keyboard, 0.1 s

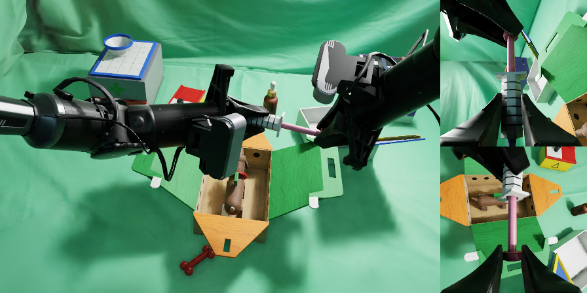R 164 359 411, -41 84 34, 29 -23 93, 18. L 66 361 437, 89 23 40, -13 96 -26, 20. Camera 575, 2 69 72, 100 -4 0

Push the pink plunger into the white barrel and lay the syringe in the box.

R> a2 w1 x18 L> x20
